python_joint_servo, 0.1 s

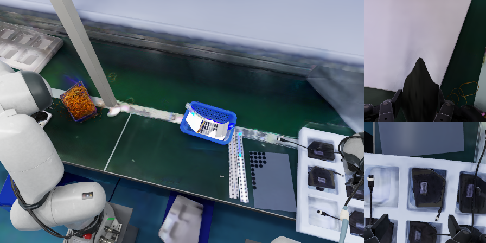R joints -16 -15 -12 -149 -4 134 -118, 374 -552 202, 1 0 -100, 100 6 1, 89. L joints 25 28 28 -122 -44 149 -12, 371 835 65, 21 3 -98, 97 13 21, 57. Camera -25 -12 1076, 47 12 -88, 24 -97 0
right.servo_j([-0.274, -0.266, -0.204, -2.602, -0.077, 2.344, -2.058])
right.gripper.move(0.089)
left.servo_j([0.444, 0.492, 0.485, -2.121, -0.761, 2.598, -0.204])
left.gripper.move(0.057)

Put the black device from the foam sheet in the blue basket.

left.servo_j([0.375, 0.396, 0.537, -2.190, -0.678, 2.587, -0.273])
left.gripper.move(0.017)
